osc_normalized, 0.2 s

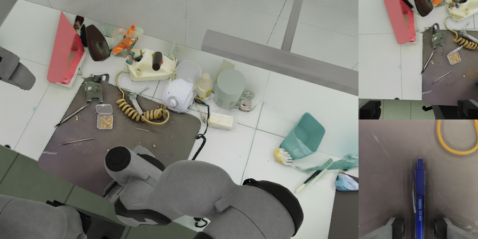R 235 193 14, 0 0 -100, 95 -32 0, 30. L 308 553 337, 4 0 -100, 3 -100 0, 78. Camera 112 -33 1105, 33 14 -93, 39 -92 0

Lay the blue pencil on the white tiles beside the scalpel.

[-0.006, -0.009, 0.009, 0.000, 0.000, 0.000, 0.23, 0.000, 0.000, 0.000, 0.000, 0.000, 0.000, -1.00]
